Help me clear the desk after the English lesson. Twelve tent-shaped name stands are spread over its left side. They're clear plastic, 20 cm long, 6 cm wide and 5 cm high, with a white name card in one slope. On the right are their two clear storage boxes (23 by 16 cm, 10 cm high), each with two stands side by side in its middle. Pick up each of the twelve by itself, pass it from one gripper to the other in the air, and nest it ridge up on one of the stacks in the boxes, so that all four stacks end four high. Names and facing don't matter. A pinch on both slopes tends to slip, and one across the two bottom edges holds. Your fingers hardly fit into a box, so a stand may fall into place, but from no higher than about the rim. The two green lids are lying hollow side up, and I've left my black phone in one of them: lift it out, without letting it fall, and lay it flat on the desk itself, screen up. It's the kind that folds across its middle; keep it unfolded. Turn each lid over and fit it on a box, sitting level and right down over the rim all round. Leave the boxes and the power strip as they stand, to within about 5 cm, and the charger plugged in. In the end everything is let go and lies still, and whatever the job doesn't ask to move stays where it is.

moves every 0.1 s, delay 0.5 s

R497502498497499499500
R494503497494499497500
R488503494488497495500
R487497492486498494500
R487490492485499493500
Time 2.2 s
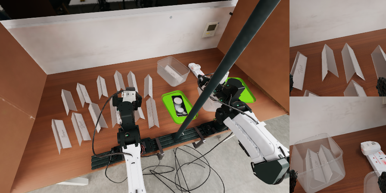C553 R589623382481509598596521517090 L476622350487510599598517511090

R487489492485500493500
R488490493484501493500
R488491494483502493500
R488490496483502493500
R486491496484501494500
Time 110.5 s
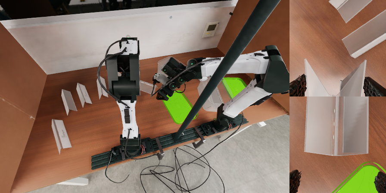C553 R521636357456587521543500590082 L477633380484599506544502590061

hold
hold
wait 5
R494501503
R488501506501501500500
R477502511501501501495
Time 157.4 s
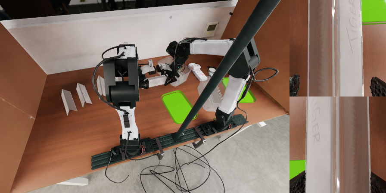C553 R531637383452587486475501597061 L501632375545589512526500403076

R529492488501516503500 L486499503500483500500
R529497486500521502500 L483499505501480501500
R532499483498526501500 L480499507501477501500
R533499484498528500500 L478500506500475501500
R533500485498529500500 L478501506500474501500
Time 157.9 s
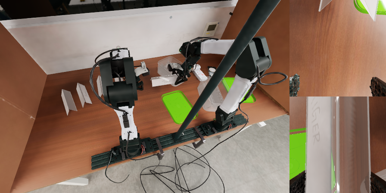C553 R549638385452587490484502599061 L492636375544589515537498407076

R533502485498530499500 L478501505499474502500
R533503485498530499500 L478501505499474502500
R533503486498530499500 L477501506500474502500
R534505487498531499500 L477501506500473502500
R533505488498531499500 L476501505500473502500
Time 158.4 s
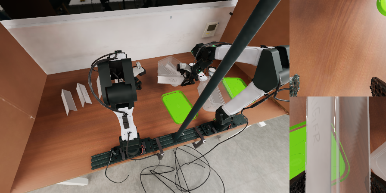C553 R559636380449586506511500599061 L487639379540588526557498418076

R533506488498531499500 L476500505500473502500
R533506488498531499500 L475500505500473502500
R534507487498531499500 L475500506500473502500
R535508486498531499500 L475500506500472502500
R535509485497531499500 L475502506500472502500
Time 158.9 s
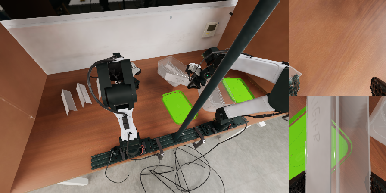C553 R569636375455586523545500589061 L481643382531589535577498437076

R535510485497531498500 L474504505499472501500
R535510485497531498500 L473506505499472501500
R536510484497532498500 L473508505499472501500
R538510484498532498500 L473512504498472501500
R538510485498532498500 L473514503497472501500
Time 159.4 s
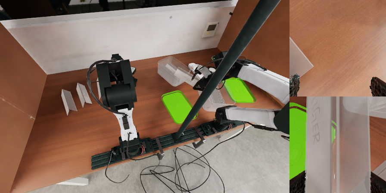C553 R579635371465586538574500567061 L475646386519589542592499461076

R537510485498530498500 L473513503497473502500
R533510486498527498500 L474511503498475502500
R528510487498522498500 L476507504499478502500
R524510489498518498500 L478503504500481502500
R521510489498515498500 L480501505500484503500
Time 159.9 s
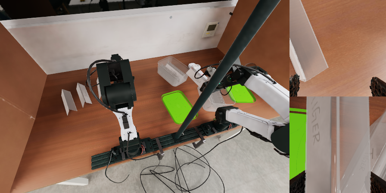C553 R590635366480586547593501536061 L469648390506588547599499489076

R518510490498513498500 L481498506501486503500
R516510491498511498500 L482497508502488504500
R515510491498510498500 L482494509503489504500
R515510490498510498500 L482493509503489504500
R515510490498509498500 L483494509503489503500
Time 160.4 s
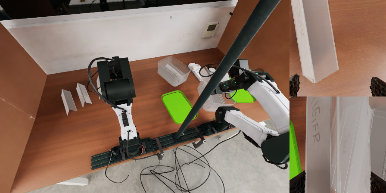C553 R599635362494586551600502508061 L464653390497590543599497511076

R512510491498507498500 L484493510503491503500
R508510493498504498500 L485491509503493504500
R505509493498503498500 L486489509503494504500
R505509494498502498500 L486489509503494504500
R505509494498502498500 L487489509503495504500
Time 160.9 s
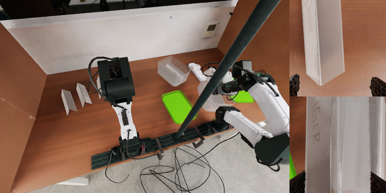C553 R603635361500586552600502497061 L462655391493591542598498521076

R505509494498502498500 L487490508503495504500
R504507495498502498500 L490493506502496503500
R503504497 L493496503501497502500
R502502498 L496498502
hold
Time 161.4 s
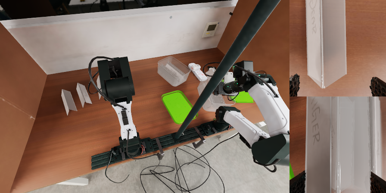C553 R605635360502586552600502493061 L461655391491591542597498524076

hold
hold
hold
R500504501497500501500 L499505503
R500507501493499501500 L498510506
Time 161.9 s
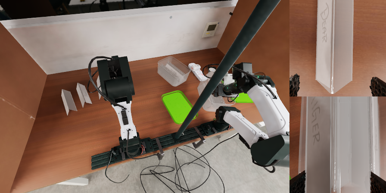C553 R606637359504586550600500491061 L458653393487589543596501528076

R500513501488498501500 L497520509
R499515502485498501500 L496526510
R499514503485497501500 L496527510
R500512505486497501500 L496525509
R500508508490496500500 L497518507
R500505510493496500500 L499514504
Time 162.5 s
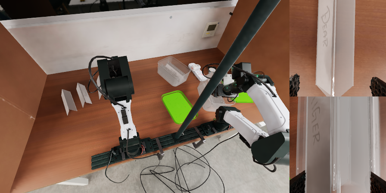C553 R606639359504589546600500491061 L457655395486589544596501528076

R500503512498497500500 L501510502
R501502513501497500500 L502510501
R501499512503497499514 L502507500500502499495
R500498508502497500511 L502507498499502499495
R500498506502498500505 L503507496498502499494
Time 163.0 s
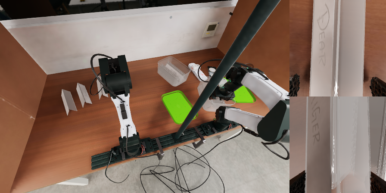C553 R606648357501598521600500492061 L455665399486589543596501529076

R500498505 L503507495498502499494
R500498505 L503507495498502499494
R500498505 L503506495498502499494
R499498504 L503506495498502499494
R499499503 L502506495498501500494
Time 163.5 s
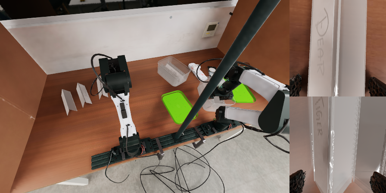C553 R606650358501598518600500493072 L455667401486588545596500529071

R499499503 L502506495498501500494
R499498502 L502506495498501500494
R500498502 L502506495498500499494
R500498502 L502506494498500499494
R500498502 L501506494498500500495
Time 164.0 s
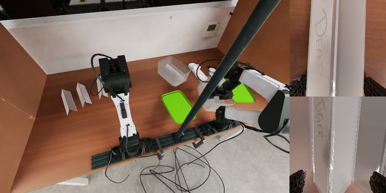C553 R606650359501598519600500495072 L455667401486588545596500529060

R500498501 L501506494498500500495
R500488502 L501499494498500500507
R500479502 L502492495
R498462502501498500500 L502478495498502499500
R495451502500496500500 L501464496498504500500
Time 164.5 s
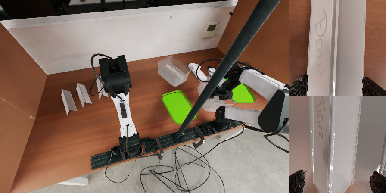C553 R606650359501598519600500495072 L455667401486588545596500528057

R485460508502489502511 L500454502501511500500
R475477512503481503511 L499444512507517501500
R469494509501476504506 L499437518511521501500
R467499508501475505500 L502431522513524501500
R468500510502474505500 L507432521514525501500
R467500510503473505500 L511436518514526501500
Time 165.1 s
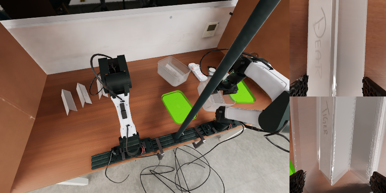C553 R606637361501598520600499497074 L456666396489592537597501526057

R467500510503473505500 L517442512513526501500
R468499509503472506500 L520445510513526501500
R468499509502472506500 L524448508513525501500
R468499509502471506500 L527450507513525501500
R467499509503471506500 L530452506513525501500
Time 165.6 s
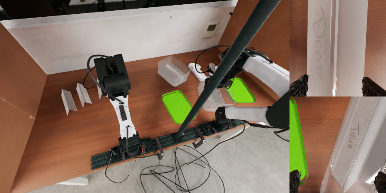C553 R596634365491597523596503526082 L456657394501594535600498502057

R467499508503471506500 L533455504513526500500
R467499507503471506500 L537458502512527500500
R468499507503471506500 L538460499511527499500
R468499507503471506500 L538462497510527499500
R467498507503471506500 L538463497510527499500
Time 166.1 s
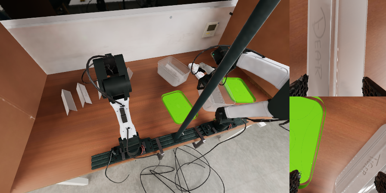C553 R585634370479596521582506557082 L463651390513593534596496474057

R467498507503470507500 L538463497511526499500
R467499507503470507500 L537462498512526498500
R466499507503470507500 L537461498512526498500
R466499506503470507500 L537463497511526498500
R465498506504471507500 L538462498512526498500
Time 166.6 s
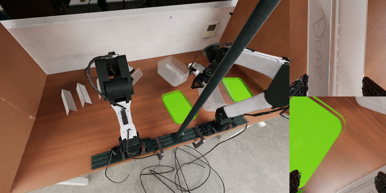C553 R575635375468594515558507581082 L473646385525592529584494446057

R465499506503471507500 L537460500513526498500
R466499505503472507500 L535458502514525497500
R470499504502475506500 L533459503514522497500
R475499500501478505500 L529461504513519497500
R478499498500482505500 L526463504512515497500
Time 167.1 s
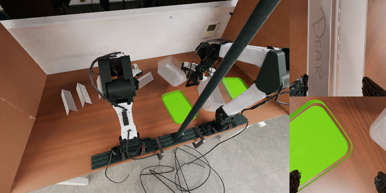C553 R565635380459591505526507596082 L485644379535592518564491424057

R482500497499485504500 L522464505512513497500
R484501496499487504500 L520466505511511497500
R485501495498489503500 L519466506511509497500
R486501494498490503500 L519466506511509497500
R486500495498490503500 L519467506511508496500
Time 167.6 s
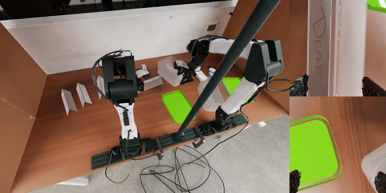C553 R555635386454589497496501600082 L494641375540591509542491410057

R487501495498491503500 L518467506511508496500
R489501494497493502500 L516468507510506496500
R492501492497495502500 L514468508510505497500
R493501492497497502500 L512469509510503497500
R494501492497497502500 L512470508510503497500
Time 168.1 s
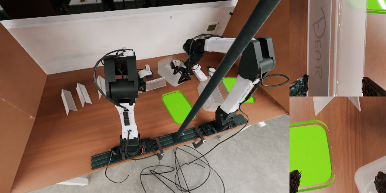C553 R551635388453588493482499598082 L498640373542591506532491406057

R495501491496498501500 L511471508510502497500
R495501491496498501500 L511471508510502497500
R495501493497499501500 L510474506508502497500
R497501496 L506483504505501498500
R499500497 L503494501
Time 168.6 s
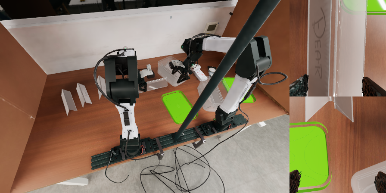C553 R550635388453588491477498597082 L499639373542591505528492404057

R500501498
hold
hold
hold
R498495499500500496508
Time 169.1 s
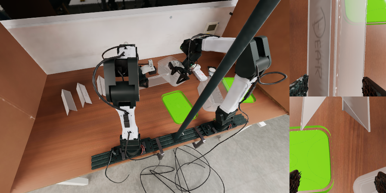C553 R548635387452587488475499597082 L502632375545589511525500403057

R495489498501500492508
R488490500503500493500
R486495502504501496500
R482501499502502497500
R480503499502503497500
R481501501503503498500
R484499503503503498495
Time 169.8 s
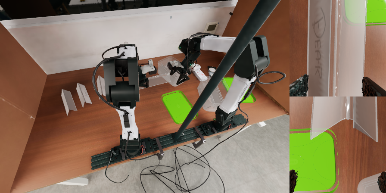C553 R546633384455588485474502596089 L502632375545589511525500403057

R486499505503503499495
R486499505503503499494
R488499505503503499495
R492499506503503499500
R493498507504502500500
